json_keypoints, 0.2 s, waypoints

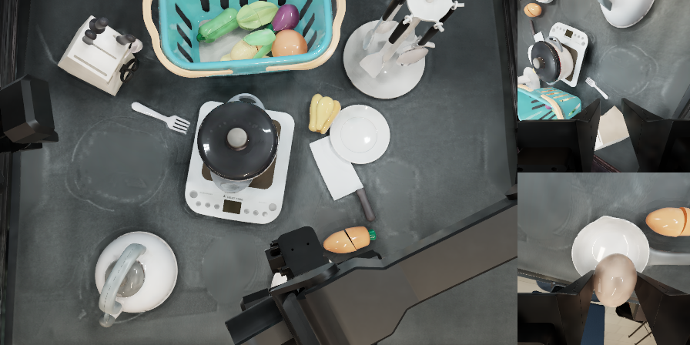R -214 -62 76, -15 -4 -99, 28 -96 -1, 40. L 11 270 183, 2 -42 -91, -17 89 -42, 25. Camera -110 9 706, 12 -1 -99, -6 -100 0
{"right": {"points": [-196.7, -57.7, 194.5, -222.6, -33.0, 76.0, -205.6, -91.0, 75.6]}, "left": {"points": [8.0, 320.6, 292.5, 7.2, 290.5, 174.1, 14.7, 250.3, 192.9]}}

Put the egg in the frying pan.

{"right": {"points": [-196.8, -56.6, 181.4, -222.6, -34.5, 63.0, -207.0, -87.9, 62.7]}, "left": {"points": [7.9, 320.4, 292.4, 7.0, 290.5, 174.0, 14.6, 250.2, 192.7]}}
